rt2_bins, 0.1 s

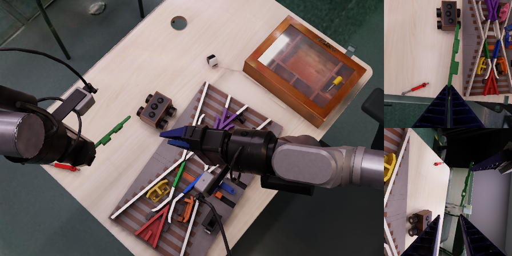R 436 -143 175, 59 69 -42, 31 29 91, 37. L 494 11 187, 6 -37 -93, -88 -46 13, 6. Camera 169 -56 1024, 29 -16 -94, -48 -88 0

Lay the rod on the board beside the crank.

0 128 136 129 132 124 124 162 128 128 128 128 128 128 255
